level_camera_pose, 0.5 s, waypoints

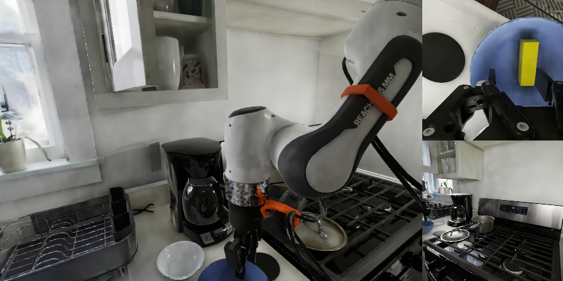R 60 378 383, -2 100 0, -58 -1 -81, 50. Camera 494, -1 22 97, 100 5 0
R515594346498600500442499419050

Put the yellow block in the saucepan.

R509597342501600500445500416050
